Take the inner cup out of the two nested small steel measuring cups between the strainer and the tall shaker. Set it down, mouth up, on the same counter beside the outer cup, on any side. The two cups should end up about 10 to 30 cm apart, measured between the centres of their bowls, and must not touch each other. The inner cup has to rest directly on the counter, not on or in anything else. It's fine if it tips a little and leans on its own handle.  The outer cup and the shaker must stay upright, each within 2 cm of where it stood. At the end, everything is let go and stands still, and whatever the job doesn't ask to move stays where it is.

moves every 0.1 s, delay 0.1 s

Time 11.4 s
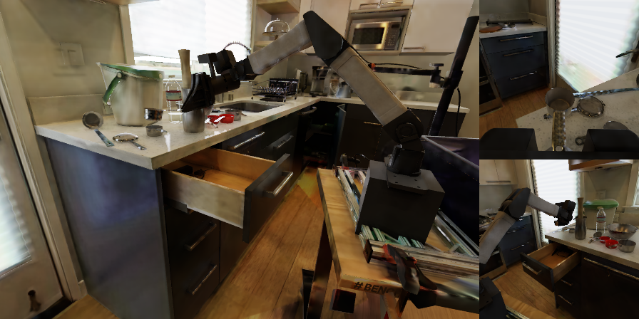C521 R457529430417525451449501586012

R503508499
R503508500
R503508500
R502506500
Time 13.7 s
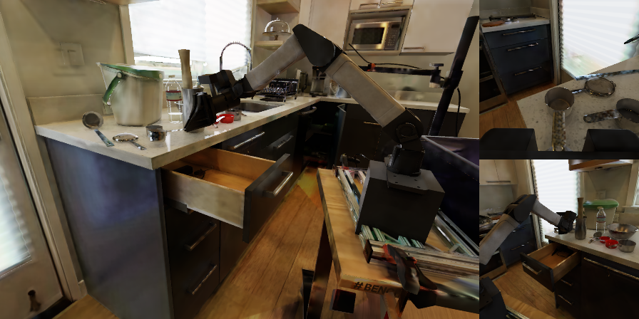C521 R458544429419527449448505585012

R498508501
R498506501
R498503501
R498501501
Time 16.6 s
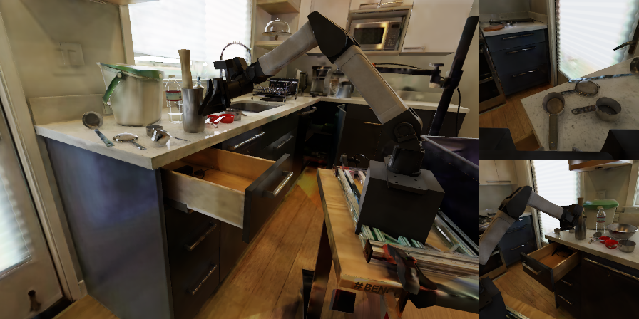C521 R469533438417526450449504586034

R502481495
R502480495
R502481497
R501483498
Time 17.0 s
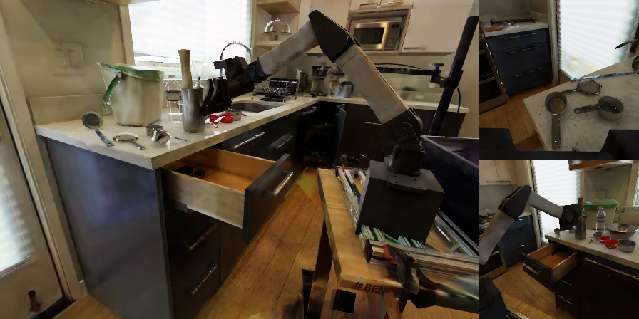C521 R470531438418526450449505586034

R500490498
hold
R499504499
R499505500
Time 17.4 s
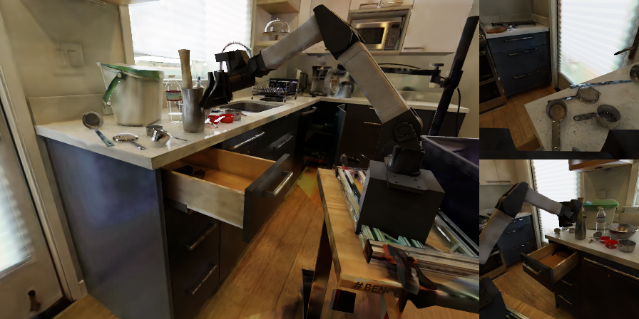C521 R470527437417525450448502586034

R499505500
R499504500
R499504500
R499504500
R499504500
R499504500
R499504500
R499504500
R499503500
R499503500
R499503501
R499503501
R499503501
hold
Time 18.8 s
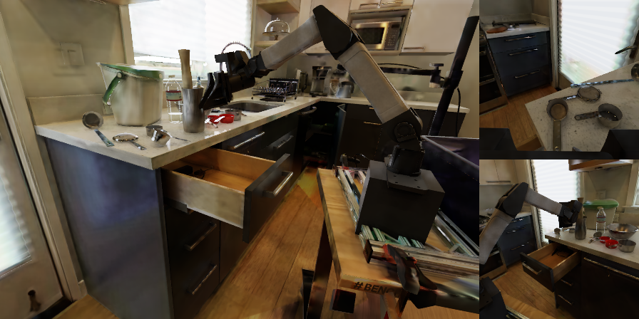C521 R470528437418525449448503586034

hold
R500498501
R500498501
R500498501
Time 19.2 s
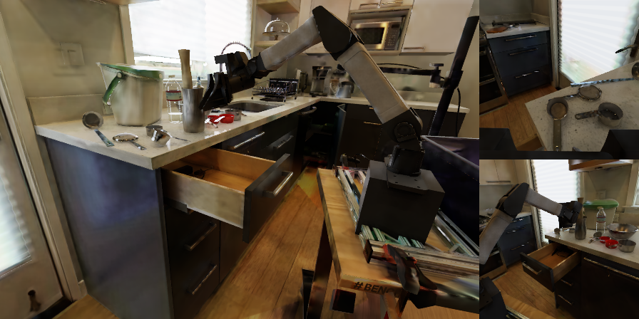C521 R470528437418525449448503586034

R500498501
hold
R499498501
R499498501
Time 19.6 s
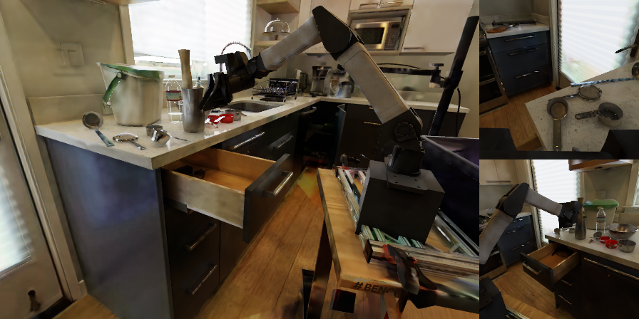C521 R470528437418525449448503586034

R500498501
hold
hold
hold
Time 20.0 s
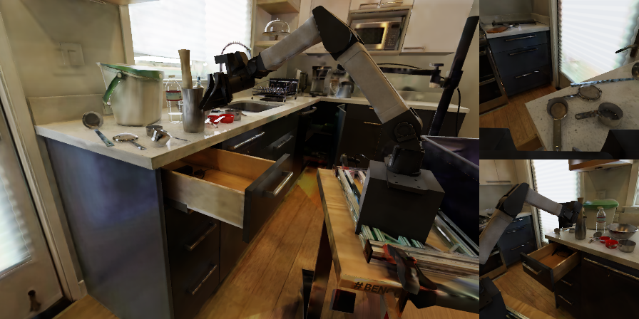C521 R470528437418525449448503586034

hold
hold
hold
hold
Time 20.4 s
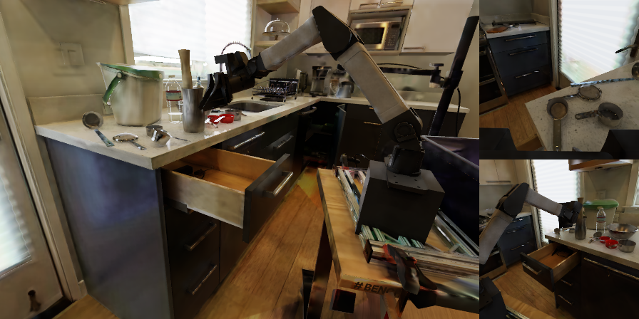C521 R470528437418525449448503586034

done
